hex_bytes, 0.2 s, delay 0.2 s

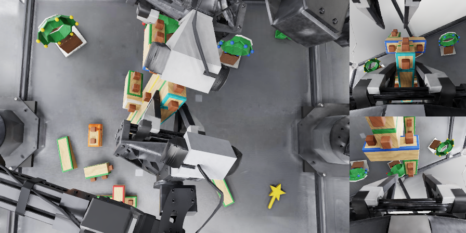R -12 377 181, -35 93 9, -91 -36 17, 51. L -8 401 65, -2 44 90, 91 39 -16, 31. Camera 712, 1 100 9, 100 -1 0

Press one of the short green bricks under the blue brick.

8077E77E1800800800166800800800800800800FFF
